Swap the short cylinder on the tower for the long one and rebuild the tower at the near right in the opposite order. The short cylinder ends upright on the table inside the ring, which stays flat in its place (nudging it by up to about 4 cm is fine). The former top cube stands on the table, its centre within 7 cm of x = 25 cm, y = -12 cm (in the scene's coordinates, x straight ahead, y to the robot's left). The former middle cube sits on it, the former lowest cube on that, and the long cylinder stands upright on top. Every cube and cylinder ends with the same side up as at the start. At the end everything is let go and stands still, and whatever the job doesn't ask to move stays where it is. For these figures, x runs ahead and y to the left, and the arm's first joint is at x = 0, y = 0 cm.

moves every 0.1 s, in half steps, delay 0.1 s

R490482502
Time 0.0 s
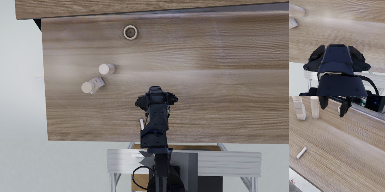C598 R492659234494600504401495488056

R479468499
R435472505502486501500
R396484512508470500500
R365494511508456500500
R353500512508452500500
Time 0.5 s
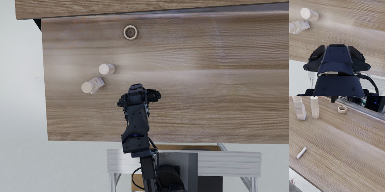C598 R476653237493599510404496472056

R357506511508454500500
R364510507508454500500
R388516504506462501500
R408524503504470499500
R446536496497482497500
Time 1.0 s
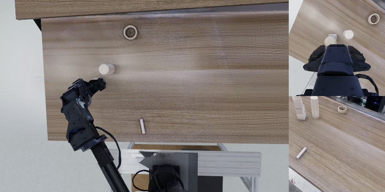C598 R447653241489598517418500443056

R475544489495494497500
R491532490
R500518492
R500514492493500497500
R500512492
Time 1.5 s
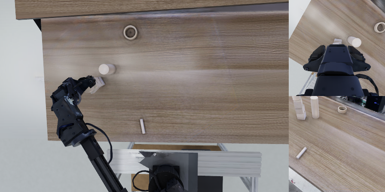C598 R443656241488598517420501440056

R500512492
R500510492
R501508494
R501506494
R499504494
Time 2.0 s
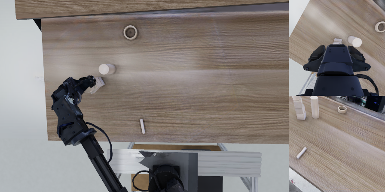C598 R443658241489598516420501440056

hold
hold
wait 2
R504518501
R506536501499502502500
R504540501
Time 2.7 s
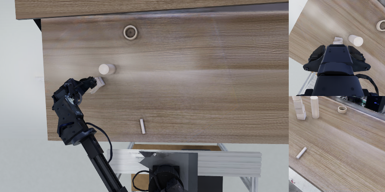C598 R443661240490598514420501440056

R502534501
R501518504500500500460
R499504504500500502460
R499498504502500501460
R501498504502500501472
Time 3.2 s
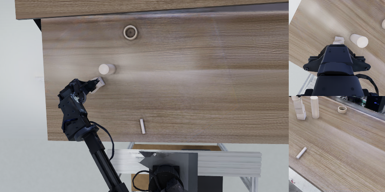C598 R444666239491599513420500440028

R499498504502500501472
R499498504502500501472
R499472506
R500444510505502503490
R523448536505510495490
R543456562508518490490
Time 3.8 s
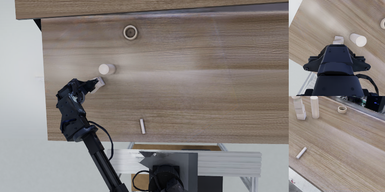C598 R444660241491599514420501441028

R566490589507524486490
R582518604506530482490
R588534611504532481490
R590536610504532481490
R584540602504530483490
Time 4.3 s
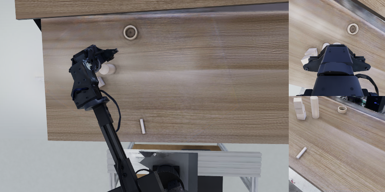C598 R462661266509597522410517459028

R575548593505528485490
R551558566503524487490
R529564545504518489490
R504556518501508494490
R485544499500500498490
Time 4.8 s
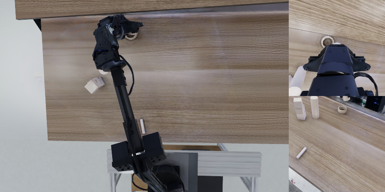C598 R474675281522595521407527476028

R487522497
R493506497
R496502499
hold
hold
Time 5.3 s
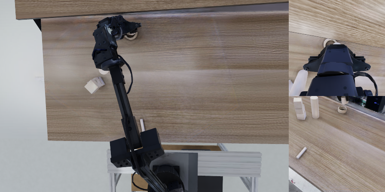C598 R472677281522595521407527475028

hold
R498514499
R495524497
R493530496
R489532496
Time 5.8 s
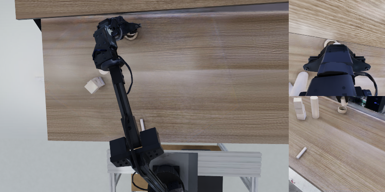C598 R471680281522595522407527476028

R487520499
R484510502502500500490
R486502501502502500490
R491500498
R500502500497500513490
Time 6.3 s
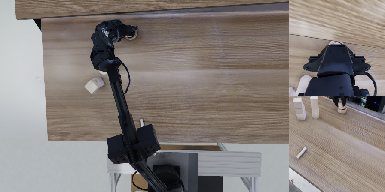C598 R469684280523595521407528476028

R509502502496500528490
R509502504495500532490
R521506503495504530490
R520508506497504523490
R513514501496502517490
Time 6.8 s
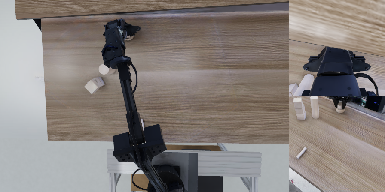C598 R469687280500599517403504475028

R508508500498502509490
R506504501
R506502499
R506502499
R504500501
R506502499
R504500499
R502500500
R504502499
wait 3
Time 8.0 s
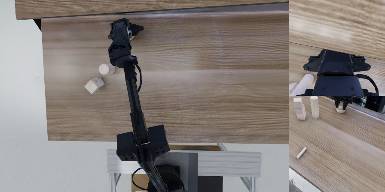C598 R469688281496598517403500476028

hold
R500500500500500500515
R500500500500500500515
R502500500500500500512
hold
R494500499
R496500501
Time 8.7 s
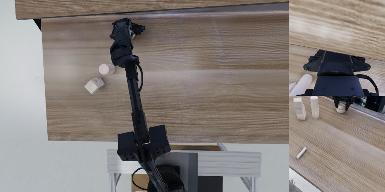C598 R470688281496598517403500476042

hold
R499472502502500500514
R497444507504502499514
R488418493500522500508
R475390481500540502500
R454402445500552500500
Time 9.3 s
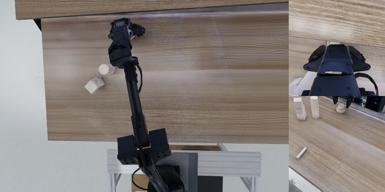C598 R470678278498599513400499492055

R438422412500562498500
R429446391496562499500
R426458388496560499500
R432464395498556499500
R435468400498552499500
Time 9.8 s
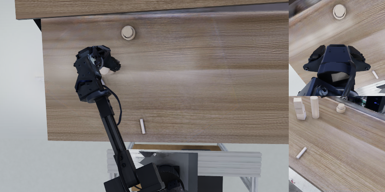C598 R454666254504599510414499551055

R443480415496544499500
R452488427496536501500
R471506457500518500500
R490522482
R495514497
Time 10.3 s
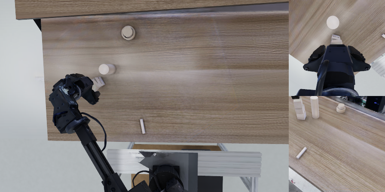C598 R444666240506600505429501571055

hold
R499498502
R499498504
R499498502
R499496502
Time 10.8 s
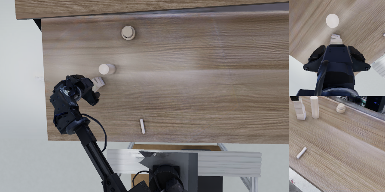C598 R444667239506600505430500571055

hold
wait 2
R503516503
R505536505502502500500
R509542502
R508540498
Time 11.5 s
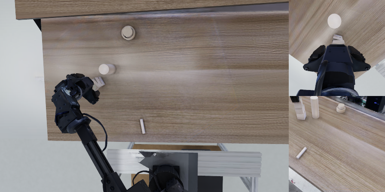C598 R444671240505600507430498572055

R506522499497500497460
R506510499498500499460
R504504499500500498460
R504504499500500498471
R504502501500500498472
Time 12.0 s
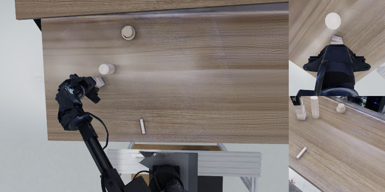C598 R444674240506600507430499572029

R504502499498500499472
R500476500498500500490
R498448500500498502490
R536448496500502502490
R570454490503506503490
R611482484500510502490
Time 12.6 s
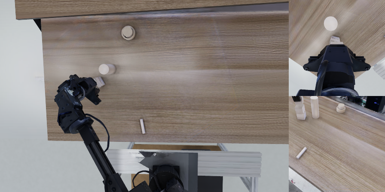C598 R451667239506600507432500573029

R632508483500512502490
R638518486502514501490
R638518486502514501490
R638520484502514501490
R640522483503514503490
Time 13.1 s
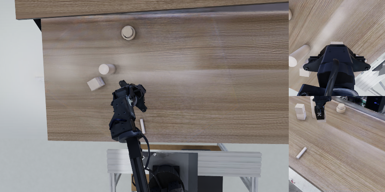C598 R484673235508600506437501577029

R640524483501516504490
R639528481500518502490
R633528481500518502490
R627528480499516502490
R606530487500514500490
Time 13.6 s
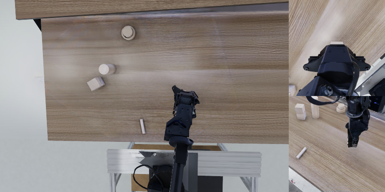C598 R517679231508600505443500582029

R589528495502514500490
R551530496500508502490
R521534493
R506520499
R500506500
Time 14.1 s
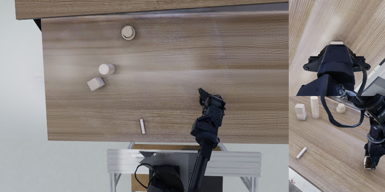C598 R529687229508600505448500586029

hold
hold
hold
R500508500
R502516500
R501512498499498502514
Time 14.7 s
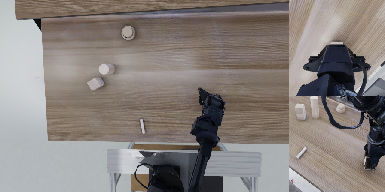C598 R529688229508600506448499585029

R502504500499500502514
R500504500498500500512
hold
hold
hold
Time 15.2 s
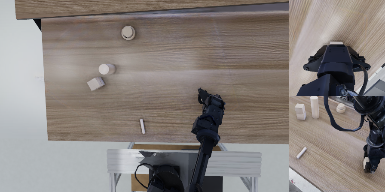C598 R529689229507600505447500585042

hold
R502476501500500500513
R506452507501498498513
R478430511503500495508
R449416518507500494500
R406432520505496495500
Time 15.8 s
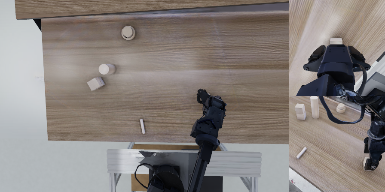C598 R525679229507600503449501586055

R380448524505496495500
R366462523503492497500
R362466524505492497500
R361472522503492495500
R363476520501492494500
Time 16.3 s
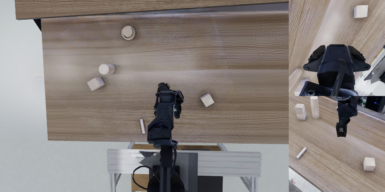C598 R495670234510599507452499588055

R361476519501492496500
R362480516501492496500
R362478516501494496500
R364480516501494496500
R372492514501494496500
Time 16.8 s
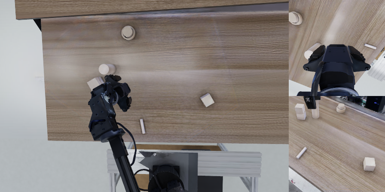C598 R462663240512599508452499588055

R381506512501494496500
R417536507501496496500
R449554504
R480552501
R496542499500500498500
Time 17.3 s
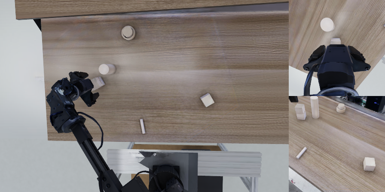C598 R444671241514599508449500586055

R501522498
R503510497
hold
hold
hold
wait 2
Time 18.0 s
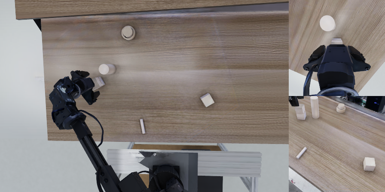C598 R444673241515599508450500586055

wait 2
R503518503
R505536505502502500500
R508542500
R506538499
R504522499498500499460
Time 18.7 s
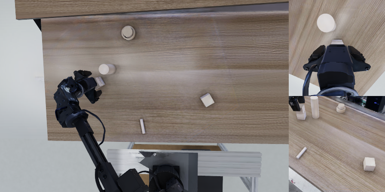C598 R444680242514598510450499587055

R502508500498500499460
R502502501500500498460
R502502500500500500472
R500502500500500500472
R500502500500500500472
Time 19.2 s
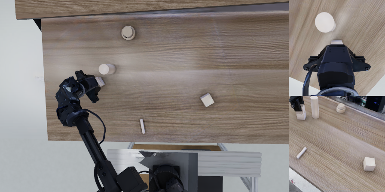C598 R444681241515598509450499586029

R499476502
R497450503500500502490
R502416500
R503384503
R551404496503496503490
R599434491503496503490
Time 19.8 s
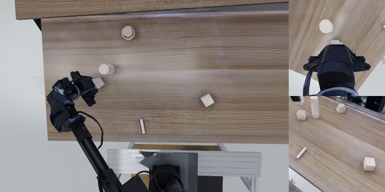C598 R447665241515598510448499586029

R632474485
R636502484
R637514480
R633514481501504504490
R634514483
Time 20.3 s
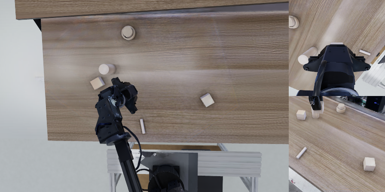C598 R480666236516598509447501585029

R636516482503504503490
R636518482503506503490
R638518482502508501490
R631522481502508501490
R623524479500508502490
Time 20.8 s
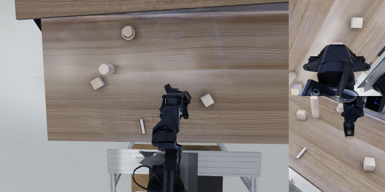C598 R513671233516598510445500584029

R598528481499508502490
R579532486500506502490
R547532491
R523530493
R507518496
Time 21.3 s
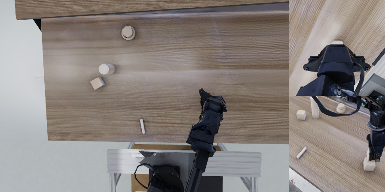C598 R530678230516598510448500585029

R500508498
hold
hold
hold
R494504501
R490508502
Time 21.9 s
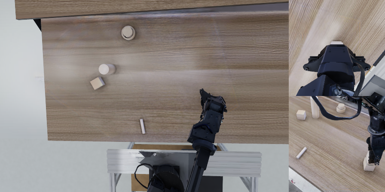C598 R530679230516598510448500585029

R494512499
R498512499
R498508500498498500515
R498504500498498500515
R498504500498500500512
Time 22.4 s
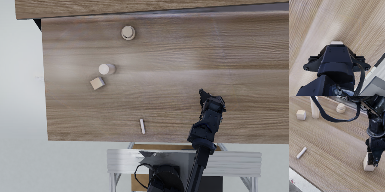C598 R530681229515598509448500585041

hold
hold
hold
hold
R501474504502500500514
R503450505504500499514
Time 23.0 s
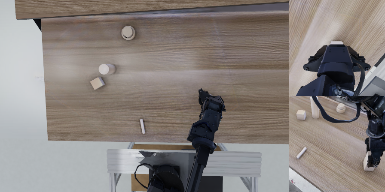C598 R530681229515599508447501585048

R477426506503500497507
R452406513507500494500
R406426520506498492500
R376452525506496490500
R358476523503492493500
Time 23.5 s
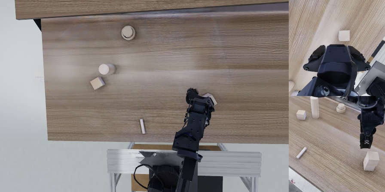C598 R514666231518598509451501587055

R356486524504490493500
R355488522504490493500
R355488520503490493500
R352490518500492492500
R354490518502494491500
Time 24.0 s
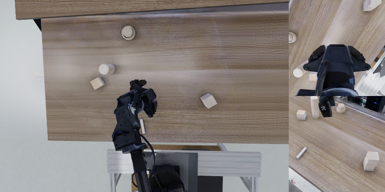C598 R479662237522596514451499587055

R356496518502492491500
R356500516500494492500
R376534515503496493500
R396566512503496493500
R445584503500496492500
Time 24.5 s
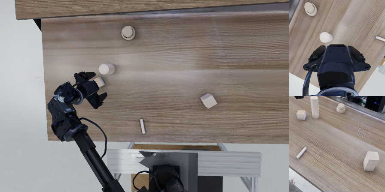C598 R448667242527595517449499586055

R481586498501496494500
R501562498
R507544496
R504522499
R504508501
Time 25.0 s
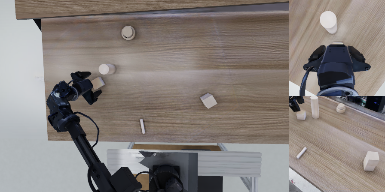C598 R444680242528594518447500585055

R502502501
R504502501
R504502501
R504500501
R502500501
hold
R502520501
R505538503
